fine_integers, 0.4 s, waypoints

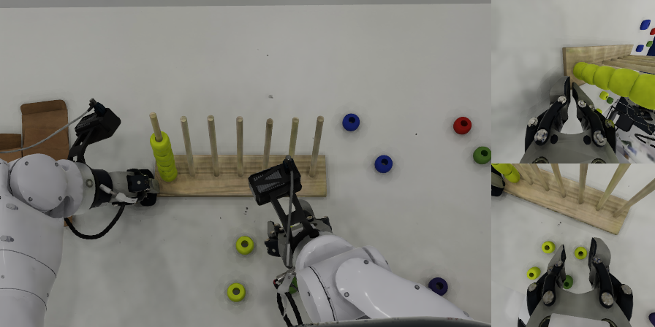R 458 -44 57, 56 19 -81, 31 -95 -1, 41. L 544 159 18, 21 -64 -74, -7 -77 64, 0. Camera 190 40 1052, 35 -3 -94, -8 -100 0
45792,-4362,5672,-28563,-4508,-9341,4123,54428,15872,1809,24252,104,2885,0

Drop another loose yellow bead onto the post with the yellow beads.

45435,-5188,4241,-28593,-4478,-9284,4196,54434,15884,1815,24245,107,2886,0
